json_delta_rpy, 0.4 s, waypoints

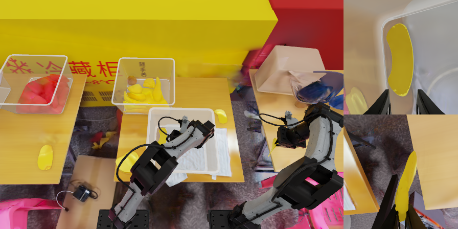R 289 -418 99, 1 12 -99, -22 -97 -12, 9. L 336 39 14, 32 56 -76, -7 -79 -61, 27. Camera 27 50 850, 47 -2 -88, 0 -100 2

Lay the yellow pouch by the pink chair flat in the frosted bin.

{"right": {"position": {"x": -12.2, "y": 130.2, "z": 79.1}, "rotation": {"roll": 1.0, "pitch": -9.2, "yaw": 0.3}, "grip": 0.04}, "left": {"position": {"x": -21.1, "y": 90.0, "z": 138.0}, "rotation": {"roll": -6.1, "pitch": -1.4, "yaw": 3.3}, "grip": 0.36}}
